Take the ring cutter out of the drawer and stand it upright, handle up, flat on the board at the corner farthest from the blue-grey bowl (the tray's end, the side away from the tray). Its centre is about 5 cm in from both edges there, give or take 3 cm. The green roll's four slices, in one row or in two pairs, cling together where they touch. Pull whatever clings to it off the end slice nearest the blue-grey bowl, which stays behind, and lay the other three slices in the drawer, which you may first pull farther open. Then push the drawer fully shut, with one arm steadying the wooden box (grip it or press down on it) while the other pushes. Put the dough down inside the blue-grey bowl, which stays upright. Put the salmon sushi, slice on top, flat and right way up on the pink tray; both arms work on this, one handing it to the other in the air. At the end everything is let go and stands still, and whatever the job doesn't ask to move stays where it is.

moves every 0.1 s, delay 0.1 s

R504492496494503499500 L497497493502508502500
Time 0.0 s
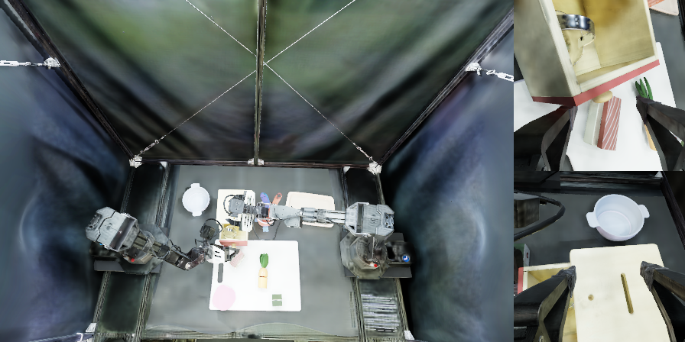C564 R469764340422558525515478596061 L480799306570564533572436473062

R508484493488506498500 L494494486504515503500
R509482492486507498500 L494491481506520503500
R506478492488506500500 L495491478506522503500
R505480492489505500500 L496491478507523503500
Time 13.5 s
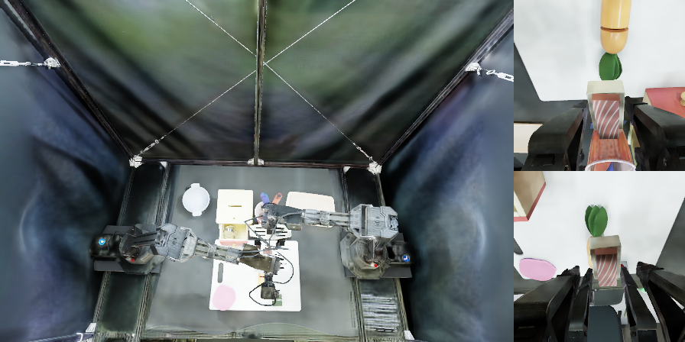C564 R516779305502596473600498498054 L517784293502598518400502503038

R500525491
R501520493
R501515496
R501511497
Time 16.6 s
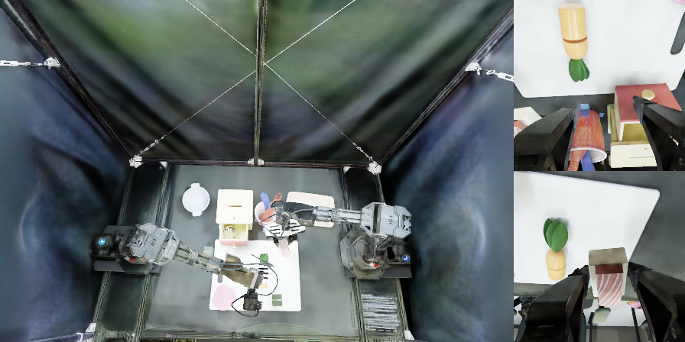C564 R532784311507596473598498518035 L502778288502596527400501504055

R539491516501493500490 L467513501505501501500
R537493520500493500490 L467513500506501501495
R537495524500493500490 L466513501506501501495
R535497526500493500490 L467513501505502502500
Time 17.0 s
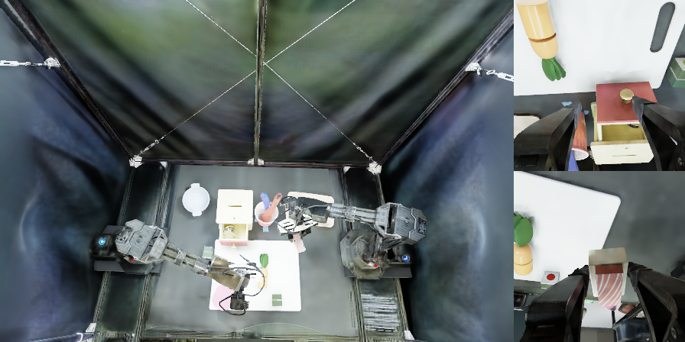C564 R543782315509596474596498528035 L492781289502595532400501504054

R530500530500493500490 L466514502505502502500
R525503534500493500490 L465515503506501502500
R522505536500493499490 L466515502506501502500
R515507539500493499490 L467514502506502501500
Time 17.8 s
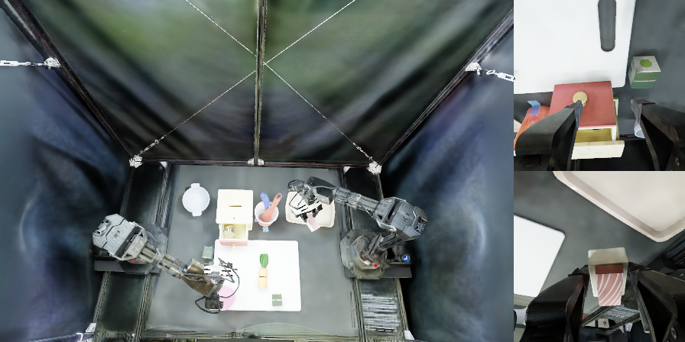C564 R558786339516596477587498549035 L471786292504590543400501507051

R503509536501494500490 L471514504505501502500
R504511542501493501490 L467516504506502502500
R505516542501494501490 L469516505506502502500
R504519536501494501490 L474517506505501502500
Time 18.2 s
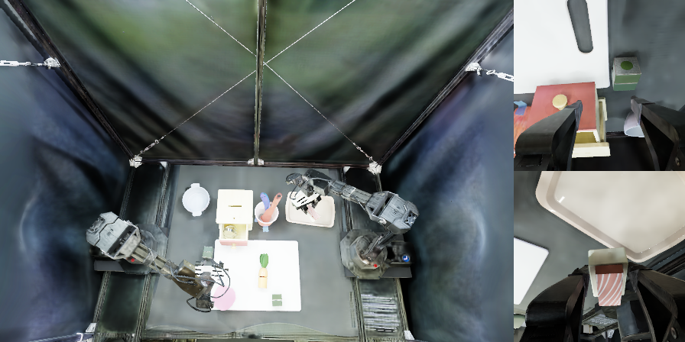C564 R560790349518596478582498558035 L462789294504588547400500508051

R503518531501494500490 L478516506505501502500
R502515526501495500490 L481515505504501503500
R502514517 L486513504503501502500
R502513510 L491512504
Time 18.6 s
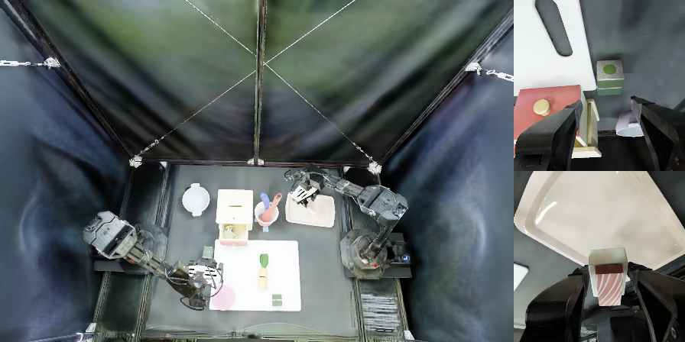C564 R561796358520596480577497564035 L456792296504586550400500508051

R502511506500500501490 L493511503
R503510503 L494510503
R504510501 L494510503502500501500
R504509501 L494510504
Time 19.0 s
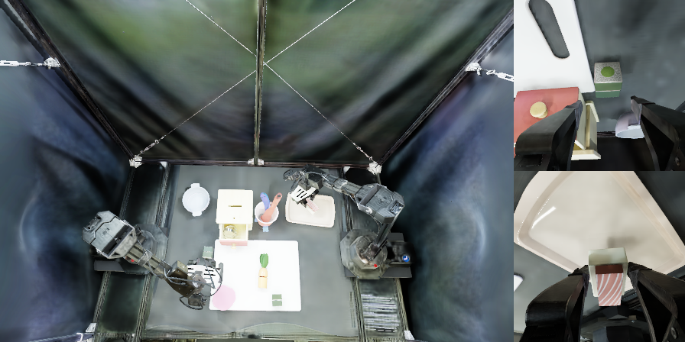C564 R561800359519596481575498566035 L456793296505586550400501509051

R504509501499501499490 L495510504
R504509501 L495510503
R504507501 L495509503
R503503501 L494509503
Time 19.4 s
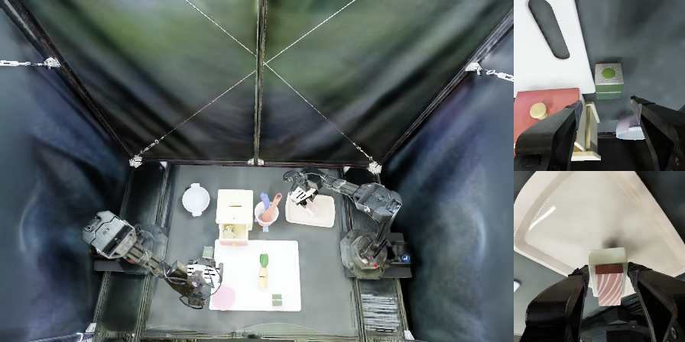C564 R561803359520596481575498566035 L456794297507586550400502509051

R503501502 L494508503
R503501501 L494508503
R503501501 L494508503
R503501502 L495507502
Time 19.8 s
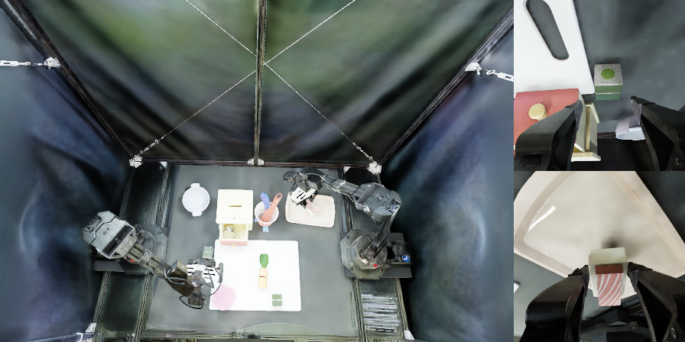C564 R561803359520596481575498566035 L456794297506586550400502509051

R502500501 L497504501
R502500501 L498502500
hold
hold
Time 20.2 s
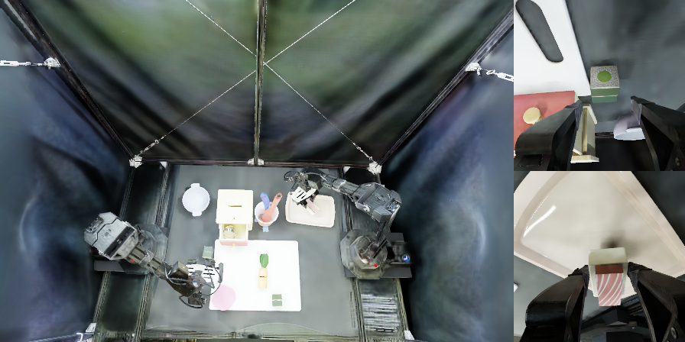C564 R562803360520596480576498565035 L455796298505586551400500509051

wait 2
R500508500
R500516500
R501517501
R501514501
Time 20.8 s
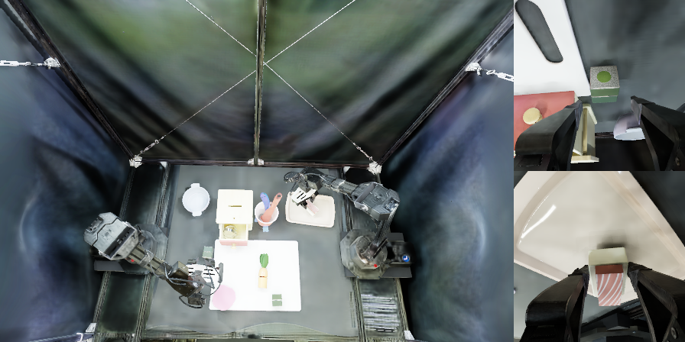C564 R562806360520596480576498565035 L455796297504586551400500509051

R501509501
R501506500
R500503500500500500520
R500501500500500500520
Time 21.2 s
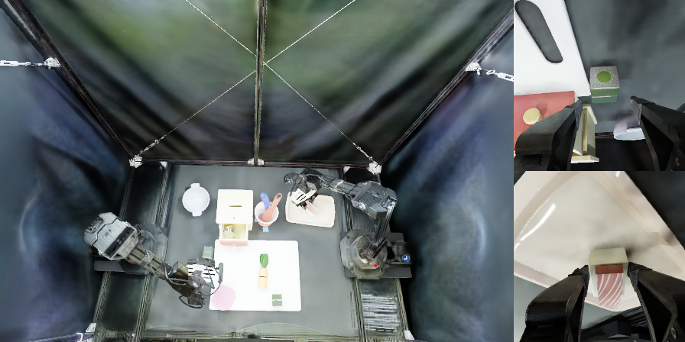C564 R562809360520596480576498565037 L455796297504586552400500509051

R500501500500500500515
hold
hold
hold
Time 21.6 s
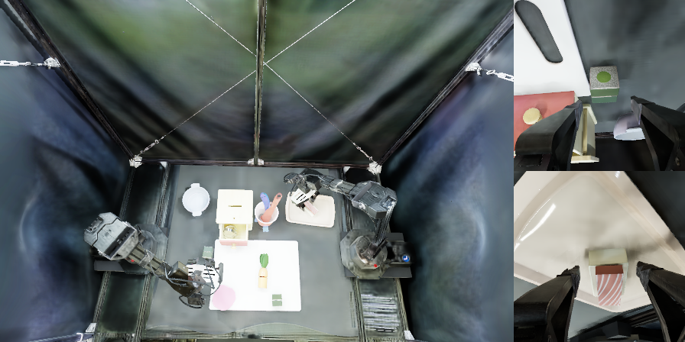C564 R562810360520596480576498565054 L455796297504586552400500509051

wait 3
R497490503501500501500
R493479507503500503500
R492462507503500503500
R491448506504500503500
R487443498503500503500
R483443492502500502500
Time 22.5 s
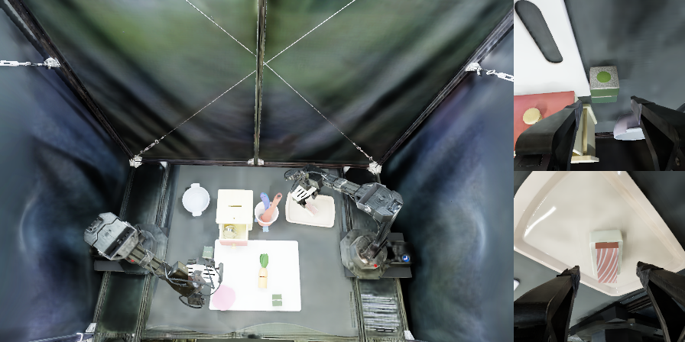C564 R562799360519596481576498565054 L455796297504586552400500509051

R470448480502494506500
R460452471502487510500
R457462469502485512500
R460471471502485512500
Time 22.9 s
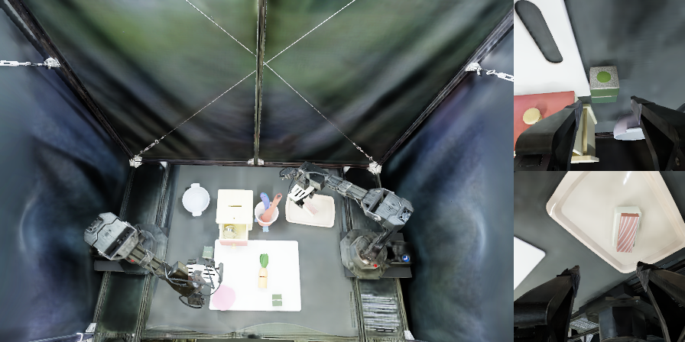C564 R553784354516597483571501571054 L455796297504586552400500509051

R463476473502487511500
R474481482502491508500
R472481482502491509500
R469480480502489510500
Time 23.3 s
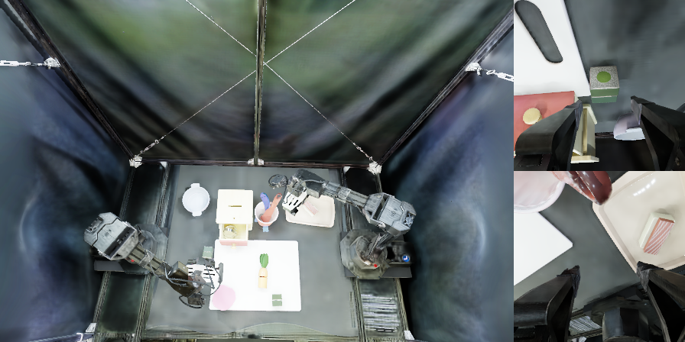C564 R543779345510598485561506579054 L455796297504586552400500509051

R463478474502487511500
R471482480502490509500
R470485481501490508487
R465487481501490509487
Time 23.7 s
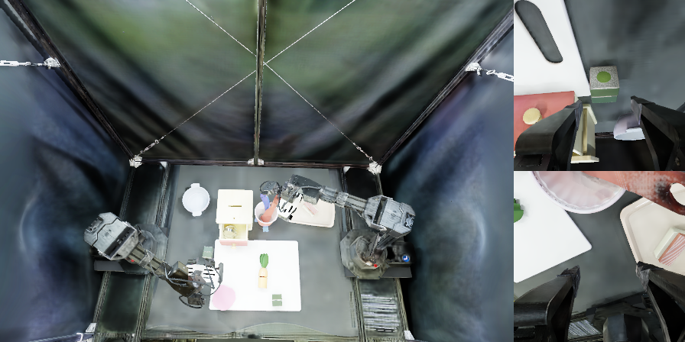C564 R533775338504599486550510586051 L455796297504586552400500509051

R459489476500487509492
R470492481500491507500
R469492483500491507487
R464491484501490509487
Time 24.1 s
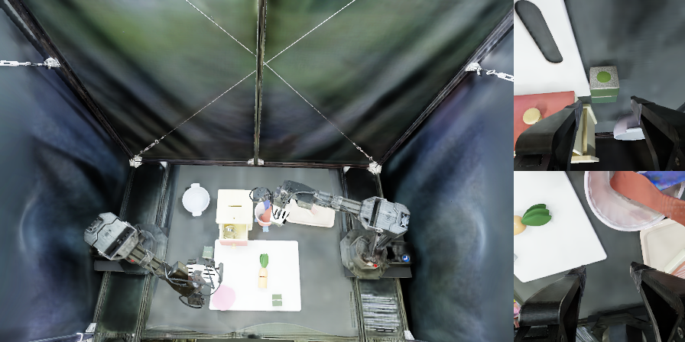C564 R523772332498599487538513591039 L455796297504586552400500509051

R457489480501487510493
R467490482501490508500
R466491484501490508488
R461491485500490509488
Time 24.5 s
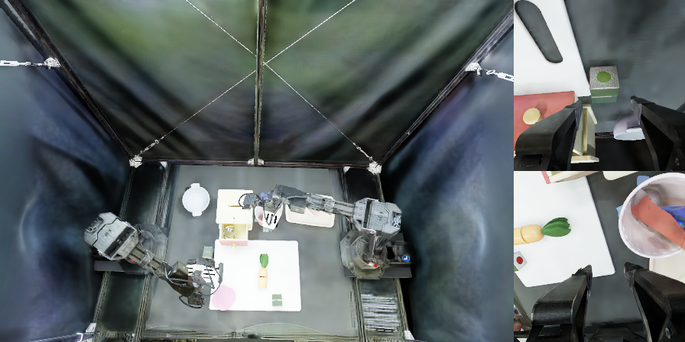C564 R512771327493599487526515595027 L455796297504586552400500509051

R455492483500488511492
R467492485500491508500
R466491485501491509490
R461490484501489510491
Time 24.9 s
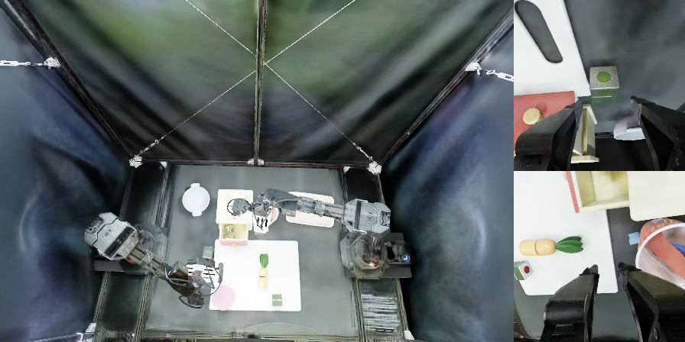C564 R501771323487598486514516598014 L455796297504586552400500509051

R455491481500487511500
R467490484500491508500
R467490485500491508495
R462488484500490510495
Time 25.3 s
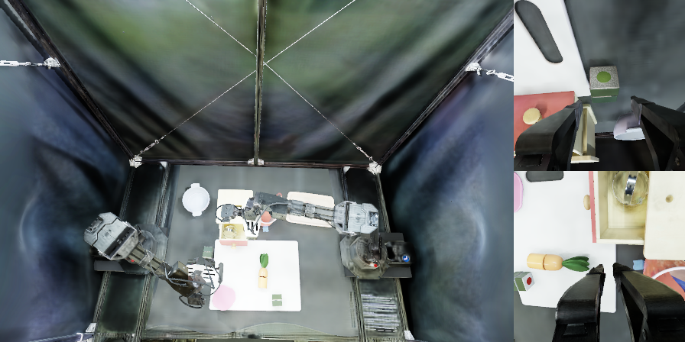C564 R489770319481597485501516599003 L455796297504586552400500509051

R456488480500487511500
R469489483500491509500
R469490482500491509500
R463491483500489510500
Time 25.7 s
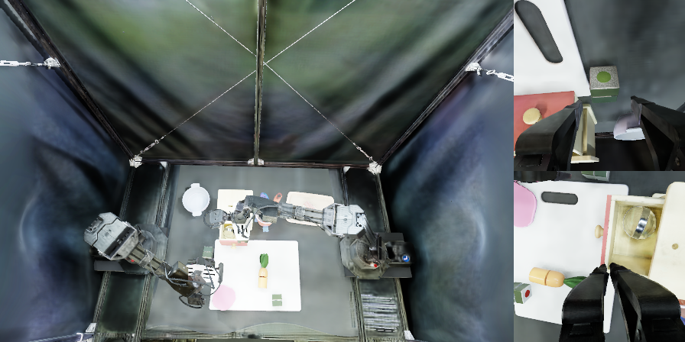C564 R478770315476595483489515598000 L455796297504586552400500509051

R457492481500487511500
R458498481500486512500
R459504481500486512500
R461508483500487512500
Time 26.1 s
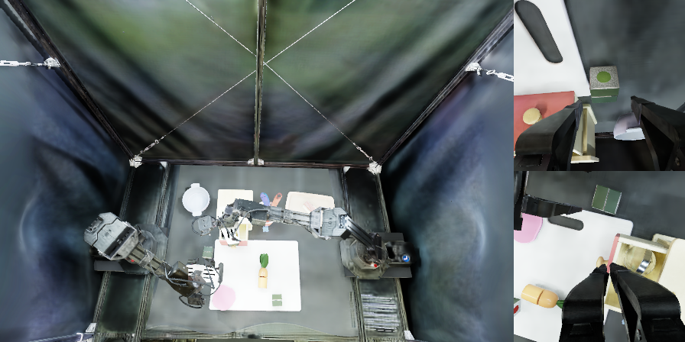C564 R465772311470593479473512596000 L455796297504586552400500509051

R465513486500487512500
R468516488500487512500
R472516489500488512500
R480507491500492509500
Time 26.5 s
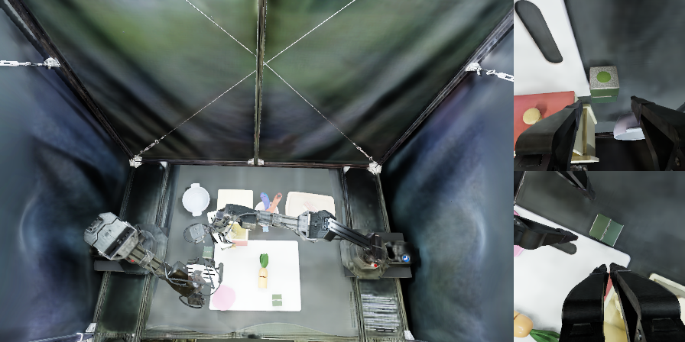C564 R455782308465590475457508590000 L455796297504586552400500509051

R486503492499496507500
R490502492499497505500
R492504493499498503500
R494505493
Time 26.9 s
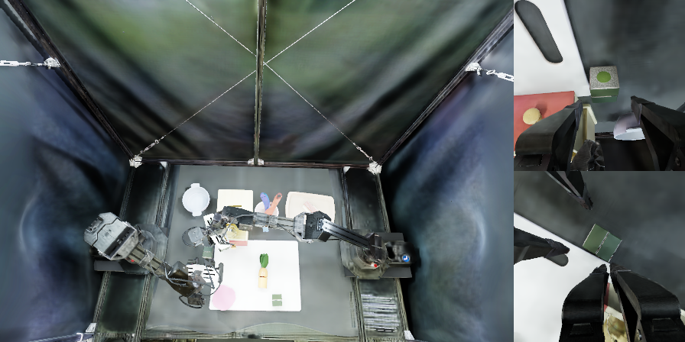C564 R451789307463589473452506588000 L455796297504586552400500509051

R494500493499498503500
R493495493499498504500
R493494494499499503500
R494495494
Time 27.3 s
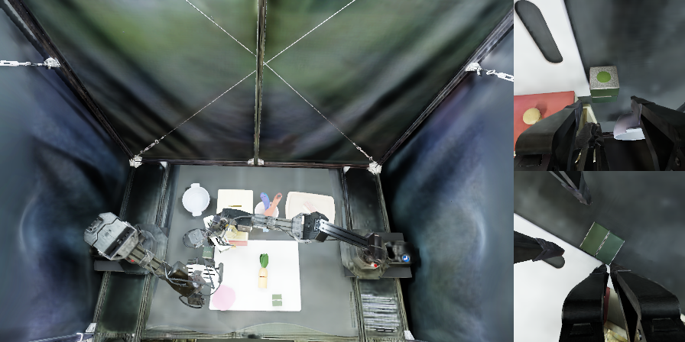C564 R451794307464589472451507587000 L455796297504586552400500509051

R494494494499499503500
R493492495500499503500
R494492495500499503500
R495491495500499503500
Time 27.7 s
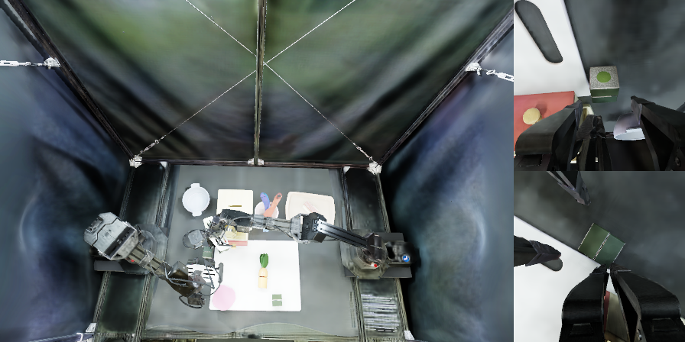C564 R450796307464589472451508587000 L455796297504586552400500509051

R496489494500499503500
R496489495
R496489495
R497490495
R497490495
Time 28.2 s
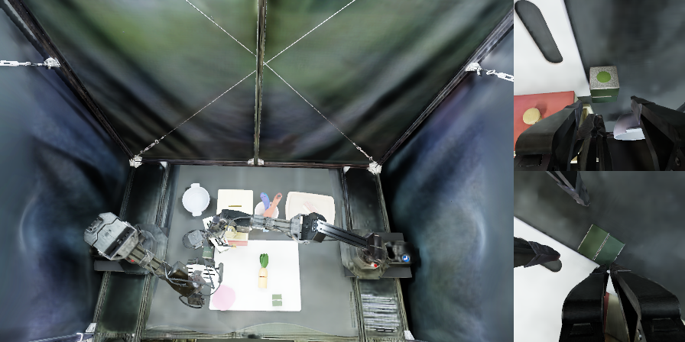C564 R450796307464589472451507587000 L455796297504586552400500509051

R497491495
R498490496
R499491498
R498492500
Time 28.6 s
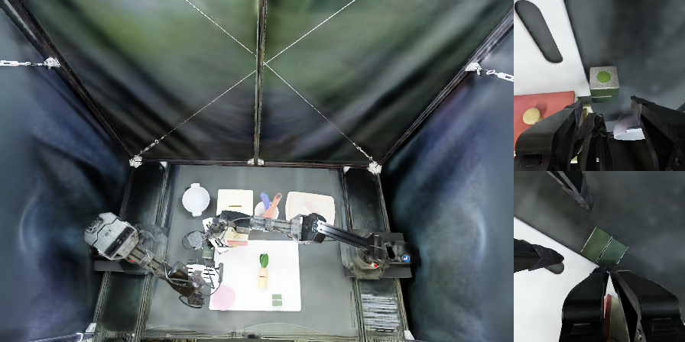C564 R450796305464589472450507586000 L455796297504586552400500509051

R498492501
R499494501
R499494501
R499496501
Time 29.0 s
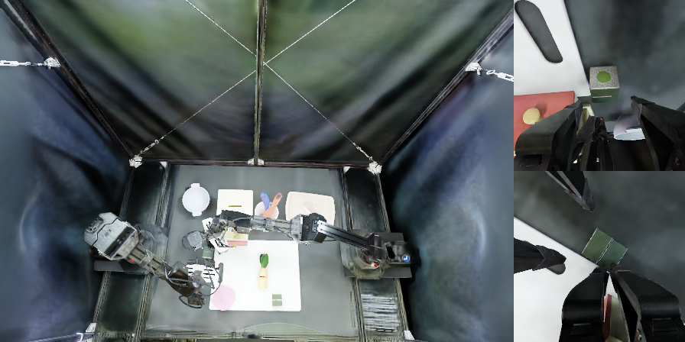C564 R450794305463588472450507586000 L455796297504586552400500509051

hold
hold
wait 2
R498515500499500498500 L500510506
R496530500498500497500 L500519512499500500500
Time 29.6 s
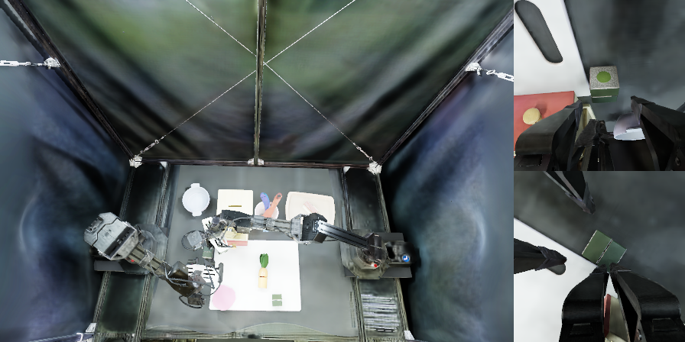C564 R449793305462588472450506586000 L455796297505586552400500509051

R497537500498501496500 L501523514
R498535501499501496500 L501522516
R499524502499501497500 L500516512
R500520501499501497500 L499512509
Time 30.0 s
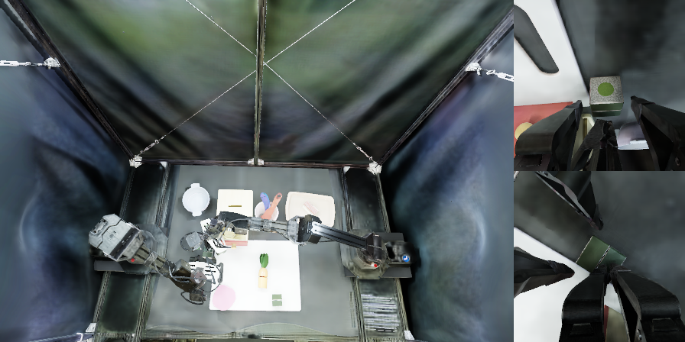C564 R447799305463588471449507586000 L455802300505586551401500510051

R507529501499501494500 L499507507
R515540500498501490500 L499505505
R520549508503500488500 L499503504500499501473
R526558517509499485500 L499502504500499501473
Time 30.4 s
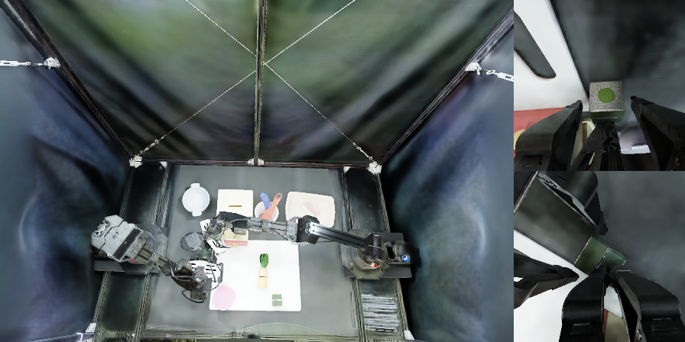C564 R447800305463588470449508586000 L455805302505586550401500510045

R526559518510499485500 L499501504500499500484
R525557515507500486500 L499501504500499500488
R524557515504501486500 L498501503500499501488
R524557515503501486500 L502500497499499500488
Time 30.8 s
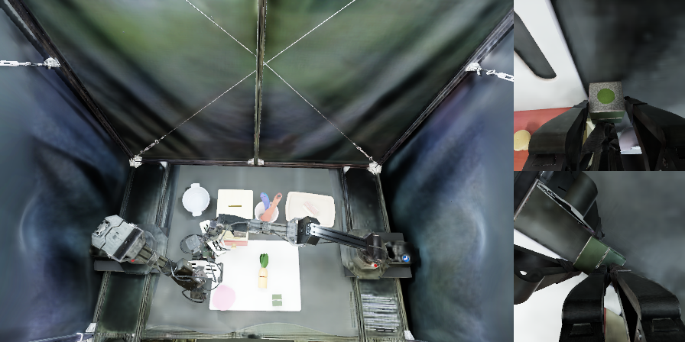C564 R447801305464590475448503585000 L455805302506586550401500510037

R524556514502501486500 L505498491499499499490
R523555515502501486500 L505498483
R524556514502501486500 L504498476
R524556514502501486500 L502499469
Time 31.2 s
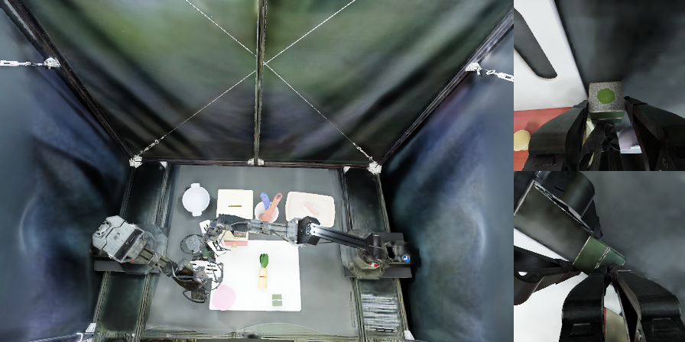C564 R447801305464590475448503585000 L456805302504586551400500508037

R523556515502502487500 L501498465498501498490
R523557515502502486500 L489492470497495495490
R523556515502501486500 L477486476495488492490
R523557515502501486500 L481486483496490493490
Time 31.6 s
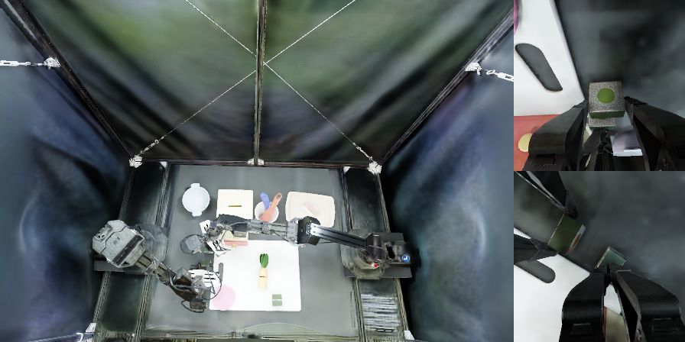C564 R447801305464590475448503585000 L453804293504587549400503503037

R517543512501502490500 L483490487496491494490
R510529509499503494500 L485494488497490494490
R504517507497503497500 L483495487496489494490
R504518506498502496500 L488496488497493495490
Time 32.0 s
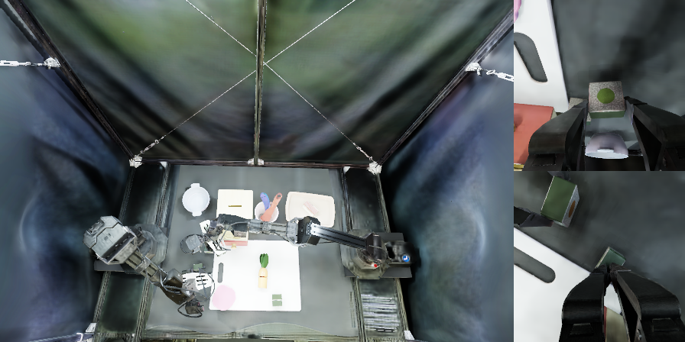C564 R447801305464590475448503585000 L447801290504588547401510490037

R502508502496502498500 L486496488496490494490
R498496498495502501500 L482497486496485492490
R498498499496502501500 L480496484495482491490
L481497485494482491490
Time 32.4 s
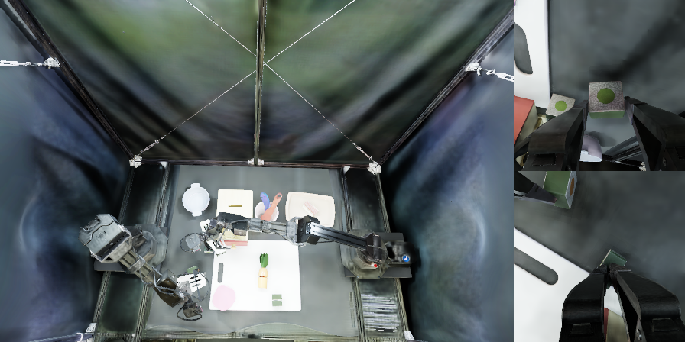C564 R447800304463588471449506586000 L442801287503590544405516474037

R501502503 L484496487494482491490
R502502504 L486496488494481492490
R510490504501506496500 L489496489494481492490
R518478504502510494500 L491496490494481492490
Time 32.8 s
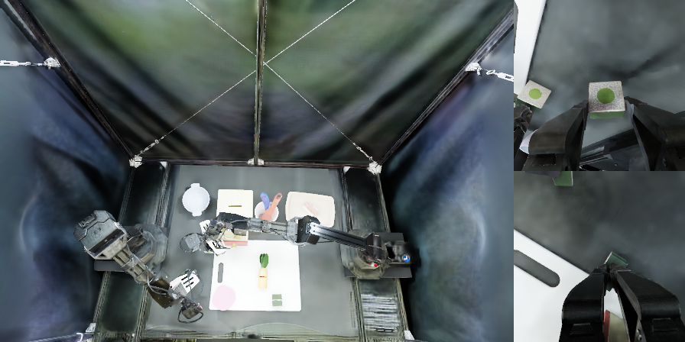C564 R447800304463588470450508586000 L434800284502592539418524447037

R520464503504513494514 L494497492494482492490
R520461501505514494508 L496498494495483493490
R516473498504510495505 L498499496496488495490
R517475496504510495510 L499499497496487495490
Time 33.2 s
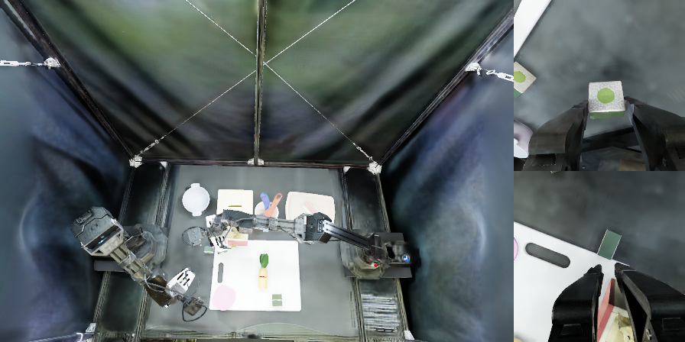C564 R452789308464591478464508593010 L432799282501594534433526430037

R520473497505511494513 L499499497496485495490
R518476498505510495508 L500499498496487496490
R524481502505511495508 L501498498496486495490
R532488505506514493507 L501499499495483494490
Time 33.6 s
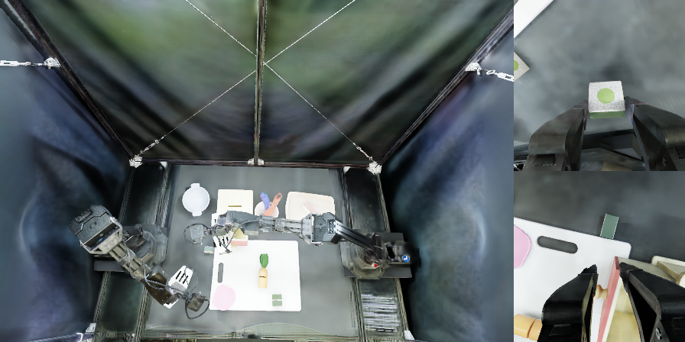C564 R459778309467594488479505598021 L431799282501595530449526418037

R525493505504510495500 L501499498496487496490
R522510506505509495500 L501499498496487496490
R523526508505511494500 L501499498496486496490
R521530508505510494500 L501499498497487496490
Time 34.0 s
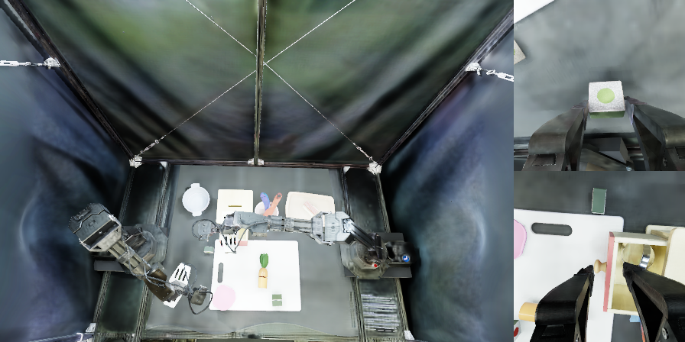C564 R468777312471596497494501600026 L430800281500596526465525410037

R514532503504506496500 L501498498496485496490
R508534500502503498500 L501498498495482495490
R505538498501501497500 L501499499495479495490
R504539497501500496500 L501499499495478495490
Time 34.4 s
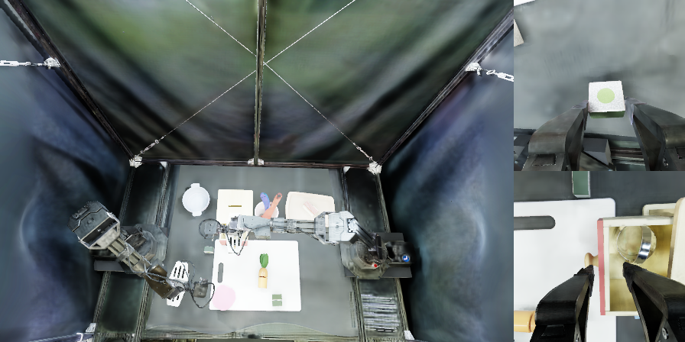C564 R472786315474597502502499600026 L429800281500598522486522403037

R504534497501500496500 L501499498495478495490
R505532496501500495500 L501499498494478496490
R504525496501500496500 L501499498494479496490
R504523497501499496500 L500500499495479496490
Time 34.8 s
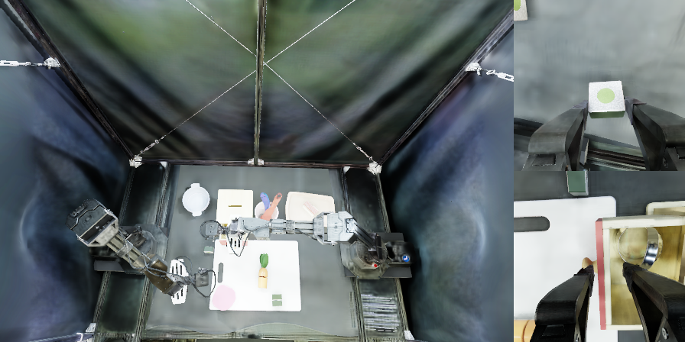C564 R472791315474597502503498600026 L429800281499599516514516402037

R504521496501499496475 L501499498495479497490
R504519497501499496475 L501499498495478497490
R504518497501499496487 L501499499495478497490
R504518498501499496490 L501500498495478497490
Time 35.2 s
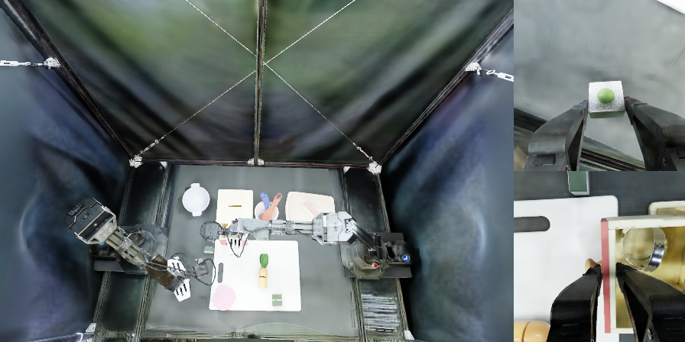C564 R472792315475597502503498600011 L428800280499599510541510409037

R504516492501499497490 L501500498495478498490
R503513487501499498490 L500500499495478499490
R503511477 L500499499495479499490
R503510467 L501499499495478499490
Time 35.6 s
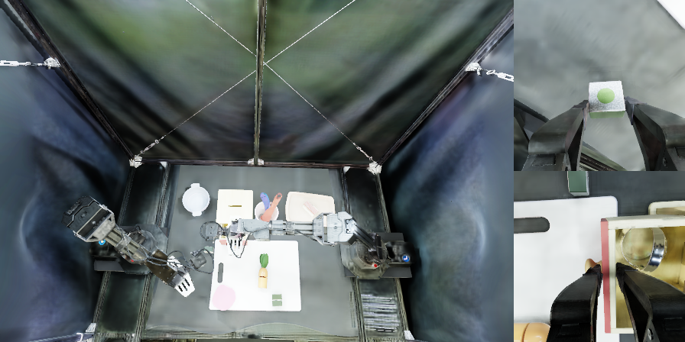C564 R472792315474597503503498600011 L428800279499600505562505421037

R502509461500498498490 L501499499495478499490
R502509459500498498490 L501500498495478499490
R502510467500497498490 L500500498495478500490
R501510476500498498490 L500500498495478500490
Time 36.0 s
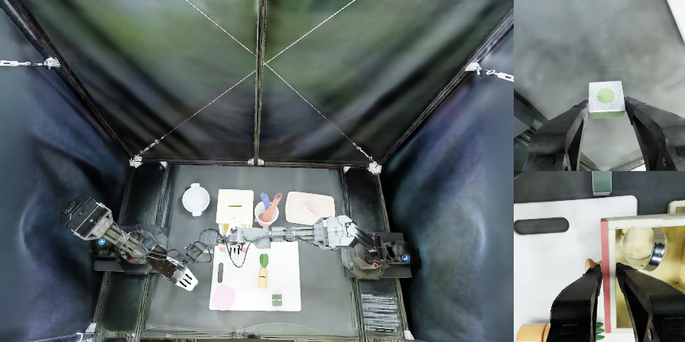C564 R472792306474596504505497600011 L428800278499600498583499444037

R501509483 L500500499496478501490
R501510485 L501500499496478501490
R501509486500498498516 L500500499495479501490
R501509487500498498516 L500500499495478501490
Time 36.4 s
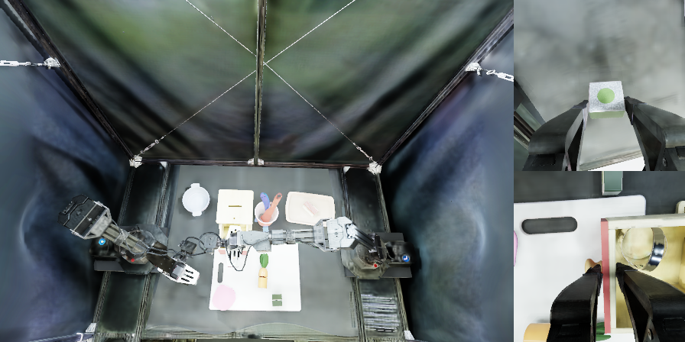C564 R472792304474596504504497600012 L428800276500600493595498469037

R501509486500498498513 L499501499496478502490
R500508492 L498503499496478504490
R499492497500502498500 L499502500498486503490
R496473501500505498500 L500501500499494501490
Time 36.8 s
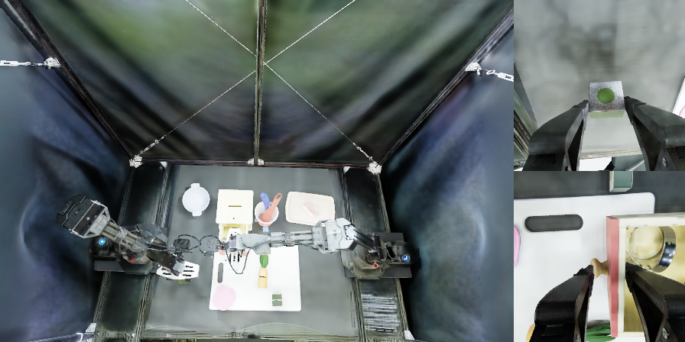C564 R472794302476597504504497600026 L428800276499599488600500495037

R496474502500504499500 L499501499
R496479515500508497500
R496484525499511495500
R496486528500511495500
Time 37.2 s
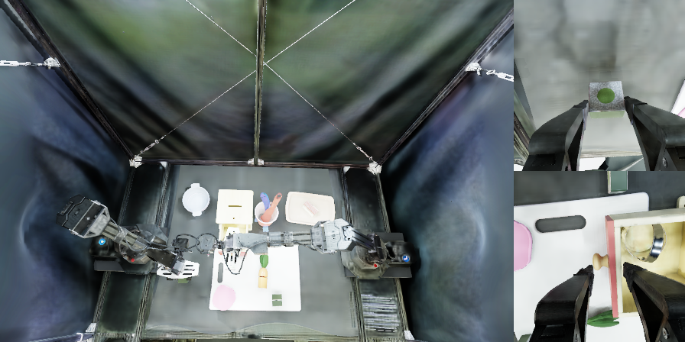C564 R471787302479598504508497600026 L428801276499599487600500498037

R496489532500511496500
R497492530500510497500
R497493527500508498500
R498494523500507498500
